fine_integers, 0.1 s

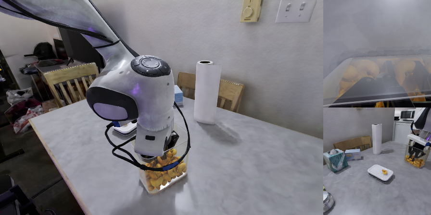R 551 -146 46, 21 20 -96, 95 -27 15, 30. Camera 289 -425 440, 63 61 -48, 68 -73 -5
55091,-14582,4569,-24326,-18816,-4514,2993

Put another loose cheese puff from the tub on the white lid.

54887,-14759,5225,-24267,-18797,-4494,2972
